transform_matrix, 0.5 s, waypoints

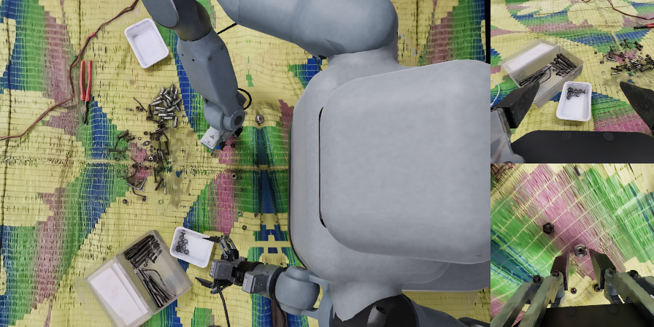R 223 -161 17, -1 0 -100, 83 -56 -1, 29. L 292 202 223, 79 -14 -59, -18 -98 -1, 101. Camera 174 20 1358, 0 -6 -100, -100 0 0
right matrix: 0.565 0.825 -0.005 0.223 0.825 -0.565 0.002 -0.161 -0.001 -0.005 -1.000 0.017; gripper: 0.029
left matrix: 0.581 -0.179 0.794 0.292 -0.110 -0.984 -0.141 0.202 0.806 -0.006 -0.591 0.223; gripper: 0.101

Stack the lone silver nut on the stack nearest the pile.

right matrix: 0.587 0.810 -0.005 0.225 0.810 -0.587 0.002 -0.161 -0.001 -0.005 -1.000 0.014
